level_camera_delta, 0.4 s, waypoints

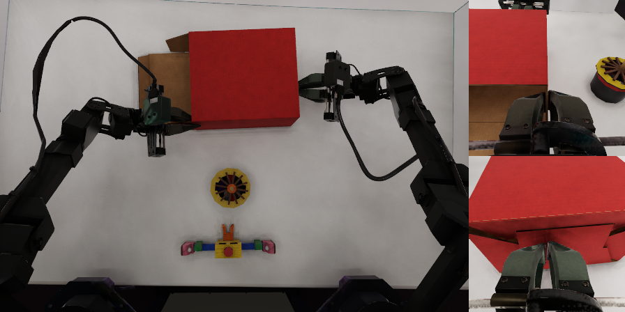R 155 785 207, -86 51 5, 6 0 100, 0. L -79 770 124, 85 53 2, 3 -2 -100, 3. Camera 854, 1 100 7, 100 -1 0

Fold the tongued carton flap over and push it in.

R460498491500493501500 L509504496502503500497
